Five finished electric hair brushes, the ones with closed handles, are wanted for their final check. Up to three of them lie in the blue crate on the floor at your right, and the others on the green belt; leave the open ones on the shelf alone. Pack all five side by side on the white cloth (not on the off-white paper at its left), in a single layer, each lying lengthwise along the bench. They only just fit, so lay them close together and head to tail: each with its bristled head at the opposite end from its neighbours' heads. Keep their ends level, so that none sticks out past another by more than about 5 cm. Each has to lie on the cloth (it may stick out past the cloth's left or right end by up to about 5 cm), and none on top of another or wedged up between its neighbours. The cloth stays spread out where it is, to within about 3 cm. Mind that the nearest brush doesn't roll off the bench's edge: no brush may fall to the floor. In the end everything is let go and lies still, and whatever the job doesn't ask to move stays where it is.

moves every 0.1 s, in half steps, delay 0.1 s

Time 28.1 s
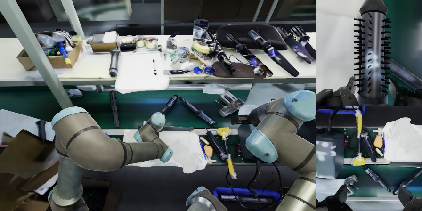C548 R589643350503588547400501504088 L493740410496590543502458591061

L500504504
L500504504
L500506502
L500506502
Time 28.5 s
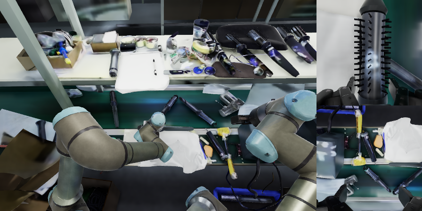C548 R589643350503588547400501504088 L493741410496590543502458591061

L500506500
L500506500
L500506500
L500508500
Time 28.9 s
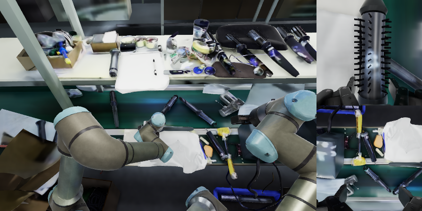C548 R589643350503588547400501504088 L493741410496590543502457590061

L500508500
L500508500
L500500500
hold
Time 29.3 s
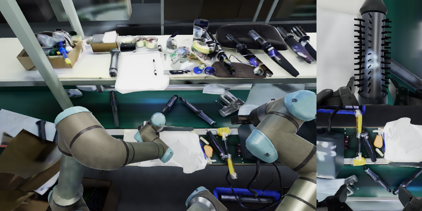C548 R589643350503588547400501504088 L493742411496590543502457590061

hold
hold
hold
L500502500500500500514
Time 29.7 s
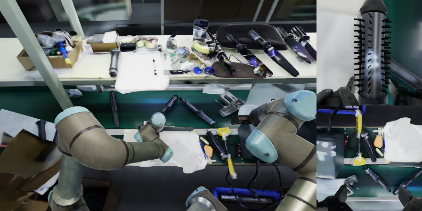C548 R589643350503588547400501504088 L493742410496590543502457590061

L500502500500500500514
L500500500500500500514
L500502500500500500509
hold
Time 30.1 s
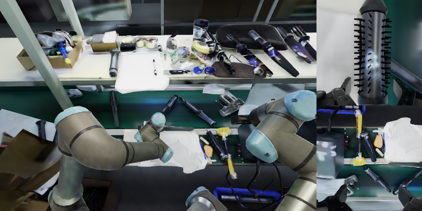C548 R589643350503588547400501504088 L493742411496590543502457590075

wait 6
L501470486
L503438472
L517418473494498500500
L529422489488496499500
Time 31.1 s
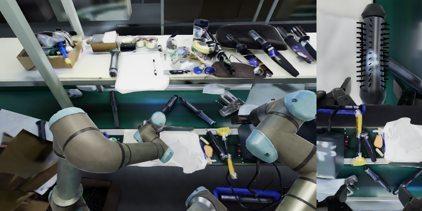C548 R589643350503588547400501504088 L493736408496591542502458591075

L528452501490498498500
L514476501
hold
hold
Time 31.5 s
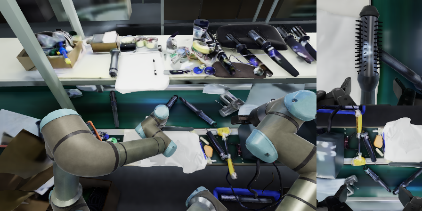C548 R589643350503588547400501504088 L497728407496593538501462593075

hold
L506498504
L527500513498506498500
L555502527494514496500
L586506542492524494500
L607508555490532494500
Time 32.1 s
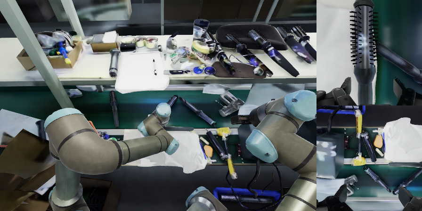C548 R589643350503588547400501504088 L503728410499593536506464593075

L625512564490538492500
L636514572490542490500
L642516573493546488500
L644516573495550486500
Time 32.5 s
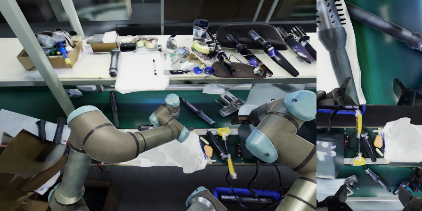C548 R589643350503588547400501504088 L523729420510595530523469592075

L641520571495552484500
L633520568497550484500
L623522562499548484500
L609520553503546484500
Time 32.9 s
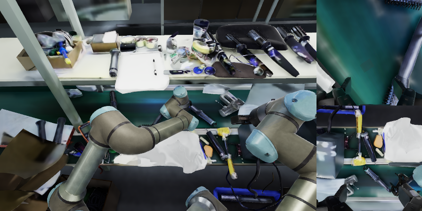C548 R589643350503588547400501504088 L551733434529593520551467580075

L594520546503544484500
L578518536503538486500
L561514529503532488500
L543512520504522492500
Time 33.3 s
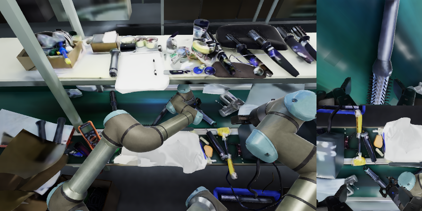C548 R589643350503588547400501504088 L568736442543590513566460563075

L525508511504514494500
L510504506502506498500
hold
hold
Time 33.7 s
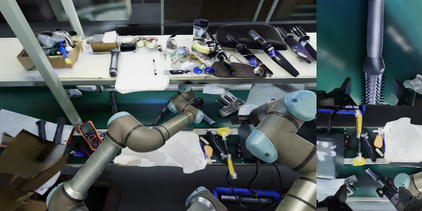C548 R589643350503588547400501504088 L573737444547588511570456557075

hold
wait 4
L508510500
L516520501
L522526503
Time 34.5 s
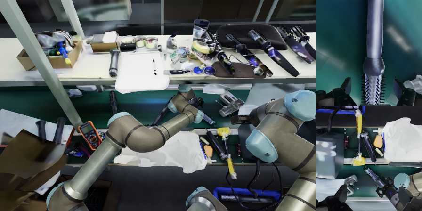C548 R589643350503588547400501504088 L573738445546588511570456557075

L526524501
L524524501
L524524501
L520526501
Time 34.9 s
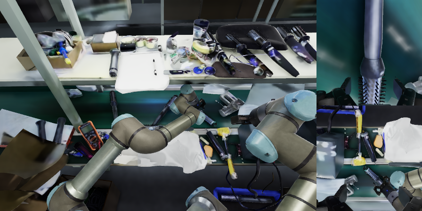C548 R589643350503588547400501504088 L577742445546588511570456557075

L518528501
L518530501
L518528501
L512518499
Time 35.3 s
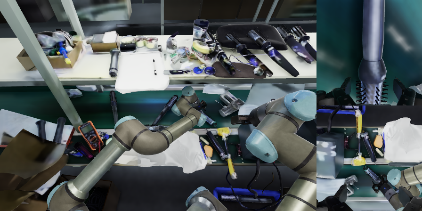C548 R589643350503588547400501504088 L580747446546588511570456557075

L510514500
L510514500
L510512500
L506506498
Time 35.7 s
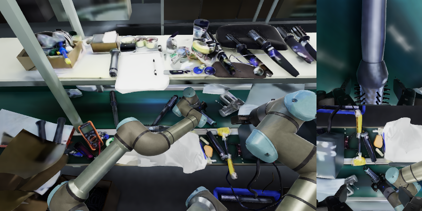C548 R589643350503588547400501504088 L581750446546588511570456557075

L504500498498500500460
L502500498498500500460
L502500498498500500460
L500500500500500500460
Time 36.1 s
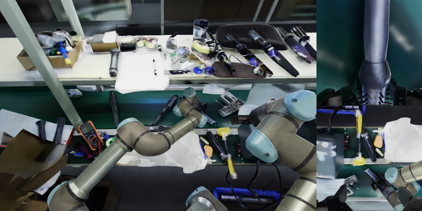C548 R589643350503588547400501504088 L582751446546588510570457557057

L500500500500500500460
L500500500500500500460
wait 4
L500474500
L500448500
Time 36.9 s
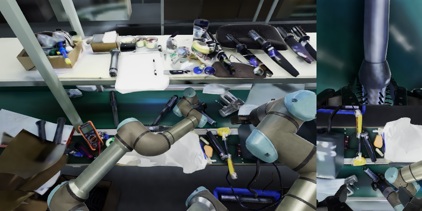C548 R589643350503588547400501504088 L582751446546588510570457557057

L496418502504500500490
L490404506508498498490
L465416512518494499490
L445428517526488499490
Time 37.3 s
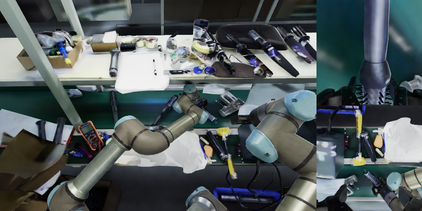C548 R589643350503588547400501504088 L580739447546588513570456556057

L435444519530486501490
L443448519528488501490
L469470511516494501490
L488482505508498500490
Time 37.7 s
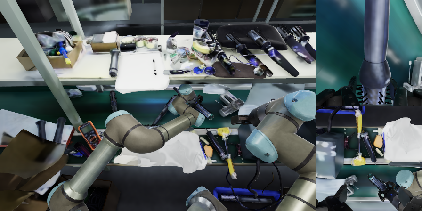C548 R589643350503588547400501504088 L570730450544585530566447553057

L502492502
L502496500
L502494502
L502494502
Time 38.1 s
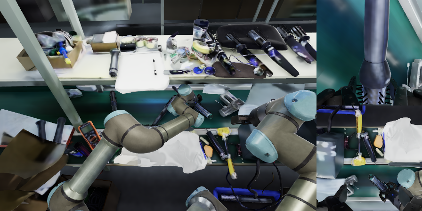C548 R589643350503588547400501504088 L569729450544584532566446553057

L502494500
L502496500
L502496500
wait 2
L498500496500498500490
L495498482498492500490
L486494463496482500490
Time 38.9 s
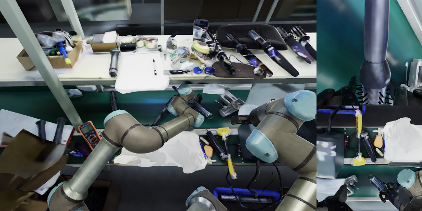C548 R589643350503588547400501504088 L569728450544584532565446553057

L477490443496472498490
L467486427496462498490
L456484412496456496490
L441482401496454494490
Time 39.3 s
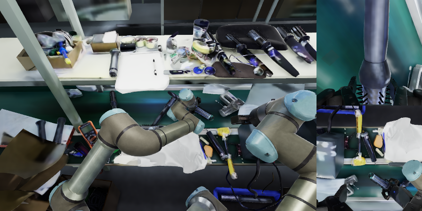C548 R589643350503588547400501504088 L565726439538585538554447565057

L427482395498452492490
L415482394500450490490
L409484396502452490490
L405486400501456488490
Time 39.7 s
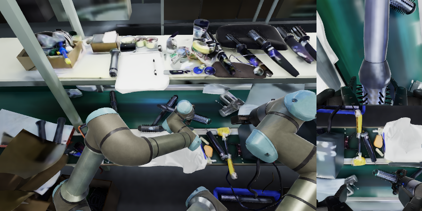C548 R589643350503588547400501504088 L551723420529583547529446579057

L410488412503460488490
L418490426503466488490
L433494445504474492490
L456496466502484494490
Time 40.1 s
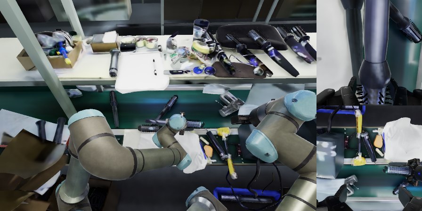C548 R589643350503588547400501504088 L536721405523580555505443582057

L479498487502492498490
L494500496
hold
hold
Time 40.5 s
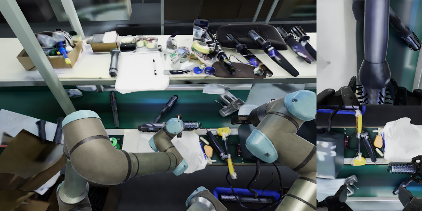C548 R589643350503588547400501504088 L532720402522579557500442581057

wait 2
L483532481490500500490
L453590440474496501490
L436612423468494501490
L456576448480494501490
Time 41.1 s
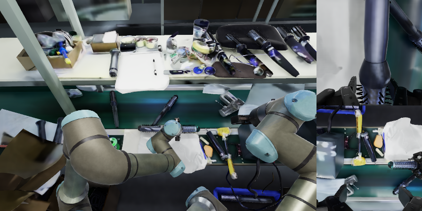C548 R589643350503588547400501504088 L529726398522583552500447585057

L485524485494498500490
hold
hold
hold
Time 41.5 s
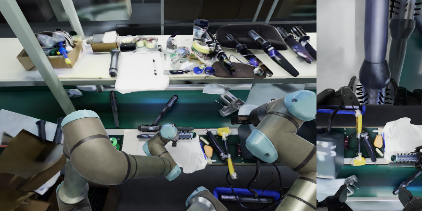C548 R589643350503588547400501504088 L524735391520587545498454589057

hold
L498508508
L499512514
L499514518
L501512516
L499510516
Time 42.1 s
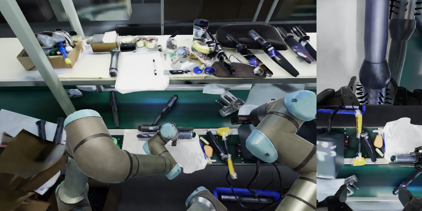C548 R589643350503588547400501504088 L524737393520587545498454589057

L499508514
L499508514
L501508512
L501508512
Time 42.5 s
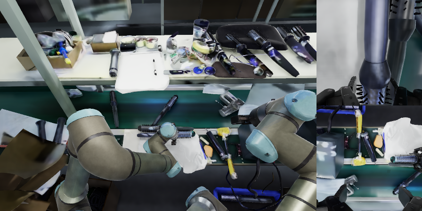C548 R589643350503588547400501504088 L523738395520587545498454589057

L500508510
L500506510
L498506508498500498490
L498504508
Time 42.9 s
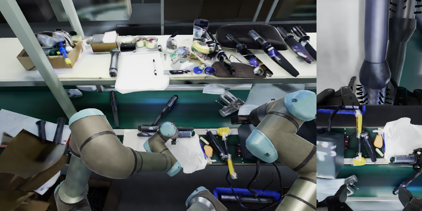C548 R589643350503588547400501504088 L523740397520587545498455589057

L498504506
L502502504
L500504502
L500504502
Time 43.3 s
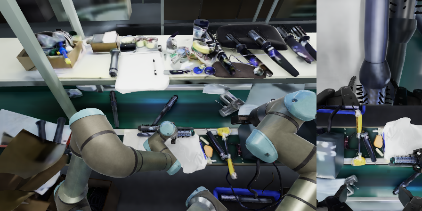C548 R589643350503588547400501504088 L523740398520587544498455589057

L500506502
L500506500
L500506500
L500504500
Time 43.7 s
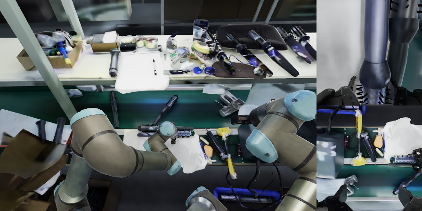C548 R589643350503588547400501504088 L523741398520587544498455589057

L500506500
L500506500
L500508500
L498508500
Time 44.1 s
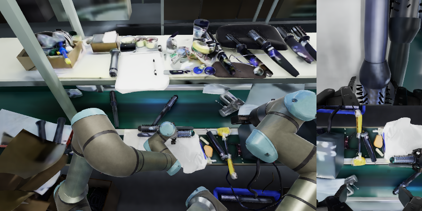C548 R589643350503588547400501504088 L523742399521587544498455589057

L500500500
hold
hold
hold
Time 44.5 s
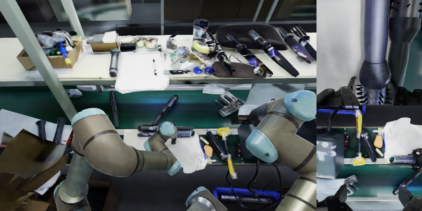C548 R589643350503588547400501504088 L524742399521587544498455589057

hold
L500502500500500500514
L500502500500500500508
L500502500500500500508
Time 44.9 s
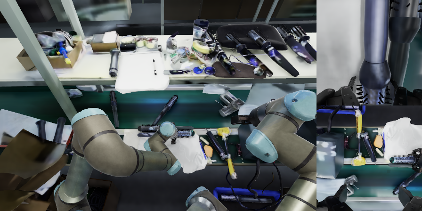C548 R589643350503588547400501504088 L524742399521587544498455589060

hold
hold
hold
hold
